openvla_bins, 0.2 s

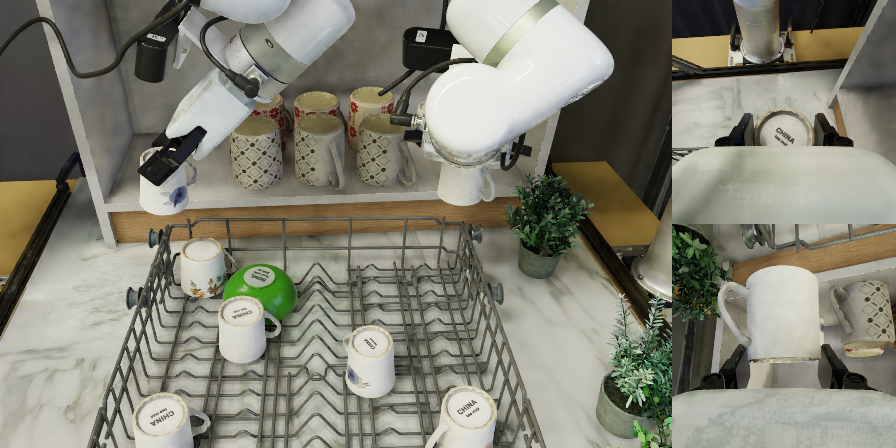R 172 -98 768, 21 -1 98, -97 -16 20, 58. L -221 -79 722, -73 54 42, 1 -61 80, 54. Camera 601, 1 -80 -59

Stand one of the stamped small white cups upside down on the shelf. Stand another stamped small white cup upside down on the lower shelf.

128 128 128 128 128 128 114 127 126 132 128 130 129 115
